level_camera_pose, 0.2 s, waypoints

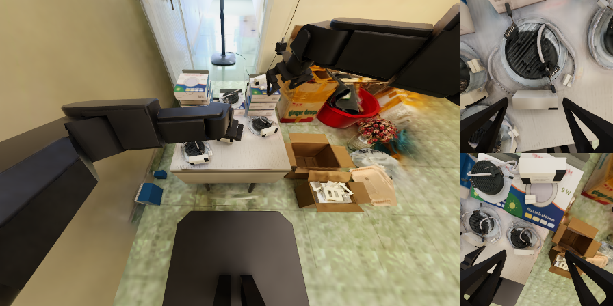R 190 295 449, -10 96 25, 92 0 39, 98. L -19 431 334, 5 97 25, 98 0 -19, 93. Base. Camera 463, 0 86 51, 100 0 0
R548574362490596525592500539098 L495608334505597525598500481093 B500500500

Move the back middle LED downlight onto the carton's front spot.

R548574362490596525592500539100 L495606333505597524598500481095
